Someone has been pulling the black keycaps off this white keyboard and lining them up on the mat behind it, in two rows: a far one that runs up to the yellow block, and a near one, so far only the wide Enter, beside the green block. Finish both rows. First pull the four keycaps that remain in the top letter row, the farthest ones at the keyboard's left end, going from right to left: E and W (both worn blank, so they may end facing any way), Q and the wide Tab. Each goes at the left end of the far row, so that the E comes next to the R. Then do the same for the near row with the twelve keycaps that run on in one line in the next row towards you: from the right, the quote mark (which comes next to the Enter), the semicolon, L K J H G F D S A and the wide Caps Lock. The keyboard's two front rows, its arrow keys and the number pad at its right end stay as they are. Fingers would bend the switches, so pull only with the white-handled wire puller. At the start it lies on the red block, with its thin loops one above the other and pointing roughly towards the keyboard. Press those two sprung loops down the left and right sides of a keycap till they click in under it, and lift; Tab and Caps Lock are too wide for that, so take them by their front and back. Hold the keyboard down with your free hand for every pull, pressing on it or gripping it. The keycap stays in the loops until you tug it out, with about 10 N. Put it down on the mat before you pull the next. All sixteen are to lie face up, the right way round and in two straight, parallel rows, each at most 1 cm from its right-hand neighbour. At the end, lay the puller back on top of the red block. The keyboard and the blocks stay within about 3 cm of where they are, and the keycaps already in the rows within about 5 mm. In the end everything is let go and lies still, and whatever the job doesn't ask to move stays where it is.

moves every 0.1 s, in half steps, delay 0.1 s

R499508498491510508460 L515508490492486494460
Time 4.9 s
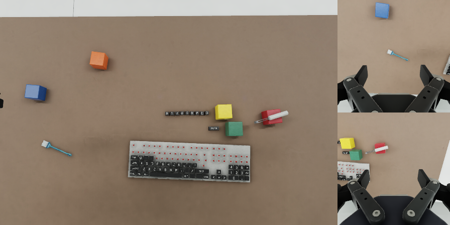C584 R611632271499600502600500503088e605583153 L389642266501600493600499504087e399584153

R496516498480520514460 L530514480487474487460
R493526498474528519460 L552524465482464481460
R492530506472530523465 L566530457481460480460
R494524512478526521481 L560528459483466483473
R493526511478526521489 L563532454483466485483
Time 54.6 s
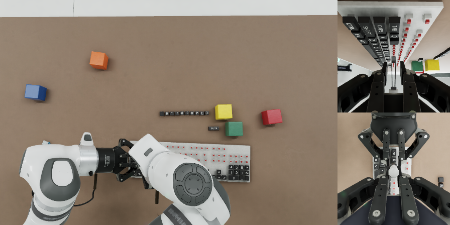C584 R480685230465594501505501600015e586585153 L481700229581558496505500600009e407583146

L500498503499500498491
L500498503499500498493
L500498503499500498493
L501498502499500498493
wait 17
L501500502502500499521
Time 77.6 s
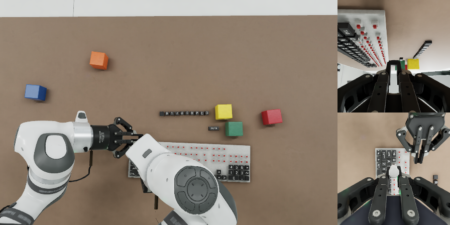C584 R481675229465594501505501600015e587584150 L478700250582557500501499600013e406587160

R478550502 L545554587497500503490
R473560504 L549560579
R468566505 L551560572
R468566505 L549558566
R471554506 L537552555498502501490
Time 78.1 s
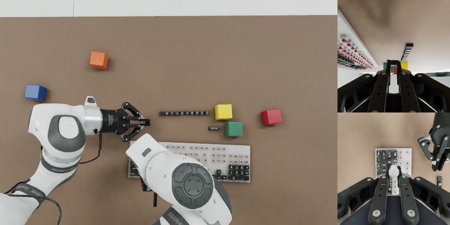C584 R479681229465594499505503600015e586585153 L484704262582557501500499600013e407592171

R477546506 L531554544
R481540505506498501490 L526556535498500501490
R481538505507498499490 L525554531
R483538504507498499490 L526552528
R483538501506498498490 L524550527
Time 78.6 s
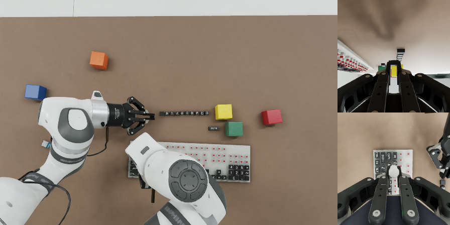C584 R478685230465594499506503600015e585586155 L486708266582557501499500600013e408595177

R484536503 L523546525
R484530503 L521542522
R485526504 L519538520
R485522504 L516534520
R485522504506498501490 L515534519
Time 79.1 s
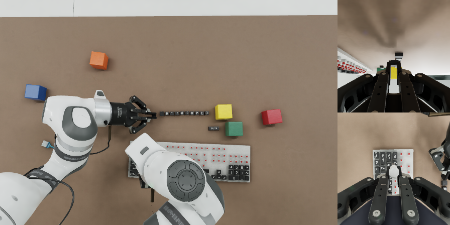C584 R478688230466594500506502600015e584586156 L488710267582557501499500600013e408597179

R486520501 L515540519
R490516500 L514546517
R496508501 L514544514
L512538511
R501494502 L509530511
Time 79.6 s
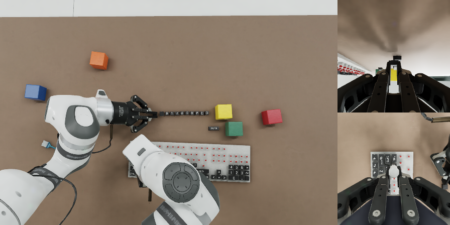C584 R476691230465594501505501600015e583587158 L488712267582557501499501600013e409598181

R501494502 L509526511
R501494502 L508524509
R501494502 L508526509
R501494502 L506524508
R503494500 L505518506
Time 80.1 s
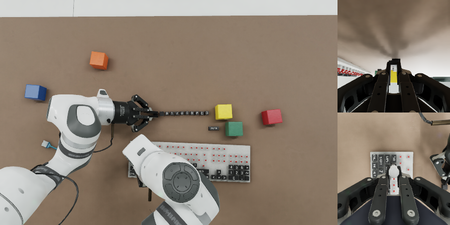C584 R475691230465594501505500600015e583587158 L489714268582557500499501600013e409599182

R503496500 L504510505
R504496499
R503498497 L499504498
R504498499 L497502497
R504498499 L497502497
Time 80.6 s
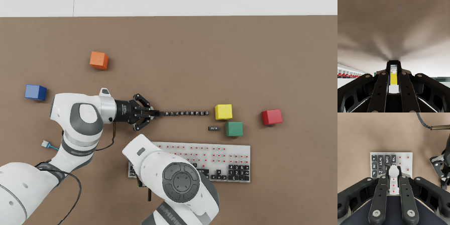C584 R475690230465594502505500600015e583587158 L490715269582557500500500600013e409601184

R503498497 L497502497
R503498497 L497502497
R503498497 L497502497
R503500497 L497502497
R503500497 L497502497
L497502497
L497502497
L497502497
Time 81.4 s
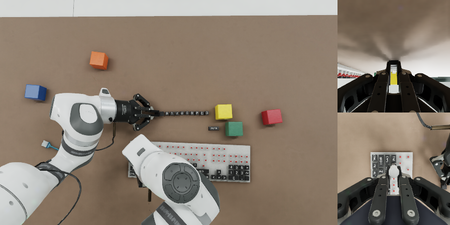C584 R475690230465594501505500600015e583587158 L490715269582557500500500600013e409601184

L497502497
L497500497498498501515
L497500497498498501515
L497498497498498501515
L499492498500498500507
R502504499 L500480500
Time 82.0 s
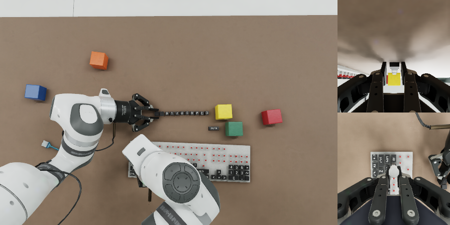C584 R476690230465594501505500600015e583587158 L489716269582557500500500600027e409600183

R502508499 L500468500
R502512499 L480448488
R500514500 L459430474500500500500
R498512501 L460432473
R497508503 L450432451
R497506503 L443438433
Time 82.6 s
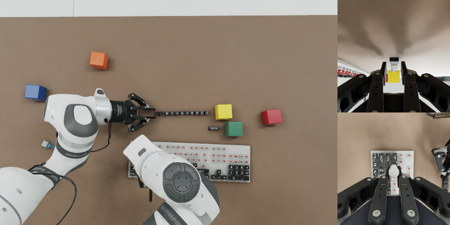C584 R476691229466594501505501600015e583587158 L485712268582558502499499600027e408597179

R495506504 L435442417496504498500
R495506504 L447448429
R495506504 L447452425
R495506504 L447458419502506499500
R495504504 L443460407502506499500
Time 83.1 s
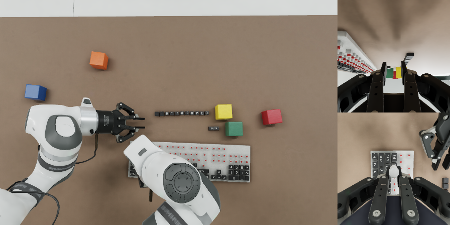C584 R476691230466594501505500600015e583587158 L476708258582558500499501600027e406591170

R497504503 L454462424
R497502503 L456462420
R496502501 L456464415
R496502501 L453466404503506497500
R496502501 L462466422
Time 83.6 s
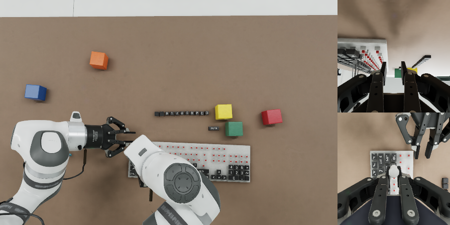C584 R476692230465594502505500600015e583587158 L468707244581558498501501600027e404587160

L467468418
L470472413
L472476402
L477474421
L492476427502500496500
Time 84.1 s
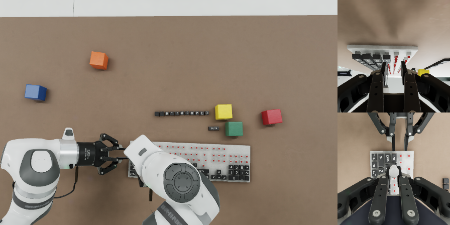C584 R476692230465594501505500600015e583587158 L463708230581559496503501600027e404584151

L505478434
L515482439
L520484442503502497500
L521482450
R500504500 L524482463
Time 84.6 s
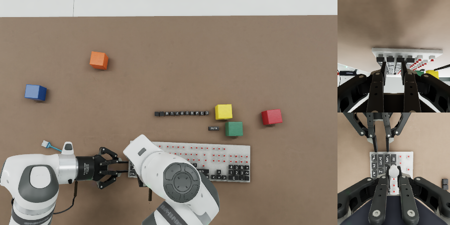C584 R476692230465594502505500600015e583587158 L463709221582558496503502600027e405582145

R502504499 L523482474
R502506499 L523484481
R502506499 L521486485506502501500
R501506502 L520486486
R501506502 L521486488
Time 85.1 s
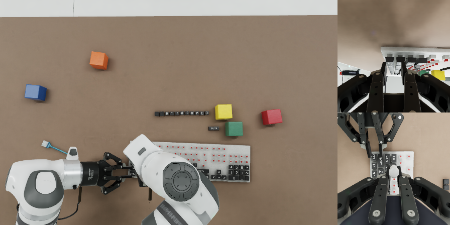C584 R476693230465594501505501600015e582587159 L467710217582557495505502600027e405582143

R501504502 L518488488
L515488490
L509488492
L506488492
L506488492
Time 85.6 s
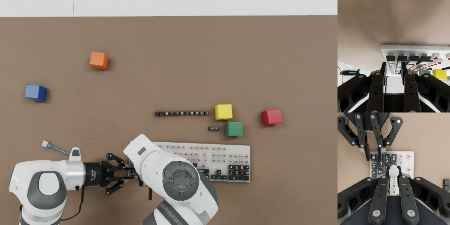C584 R476693230465594501505501600015e582588159 L469710217582557495505502600028e406582142

L506488492
L504488492
L501488494
L499488498
L497490503
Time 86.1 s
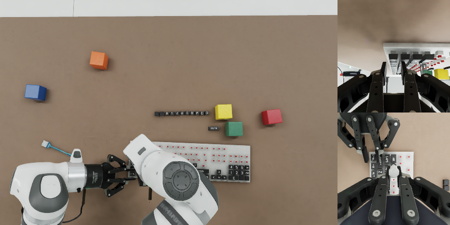C584 R476693230465594501505500600015e582588159 L470709215582558495506500600028e406582141

L497494503
hold
hold
hold
hold
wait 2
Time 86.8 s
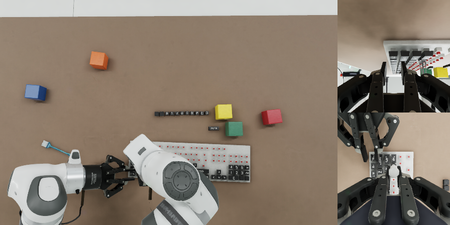C584 R476693230465594501505500600015e582588159 L469708216581558497505499600028e406582138

hold
hold
hold
R502510499 L503506500
R504518499 L503510500
R504524499 L503512500
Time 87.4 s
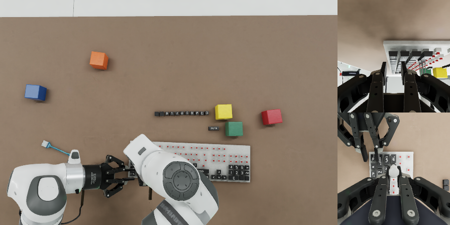C584 R476693230465594502505500600015e582588159 L469708216582558497505500600028e406582139

R504530499 L503514500
R504530499 L503516500
R502524499 L501518502
R499514498 L503520503
R499508498 L503522503
